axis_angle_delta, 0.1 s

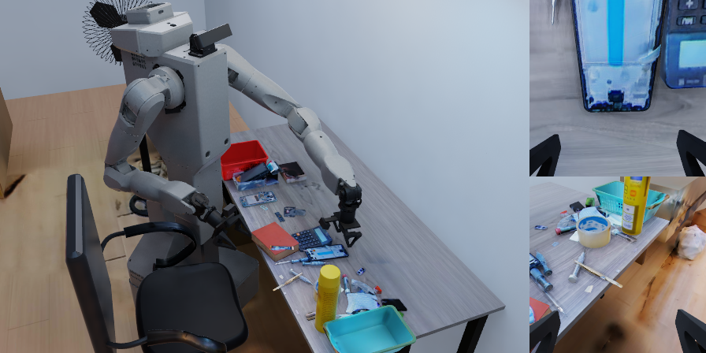R 444 -250 150, 94 0 -35, 1 -100 3, 89. L 702 61 70, 0 -1 -100, -78 63 -1, 89. Camera 1248 -1262 1309, -47 68 -56, 82 57 0

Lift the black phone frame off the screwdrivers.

right position: 0.0 0.0 0.0; gripper: 8.9
left position: 0.4 -0.7 -1.2; rotation: 0.67 -0.28 -0.69 1.1; gripper: 8.9
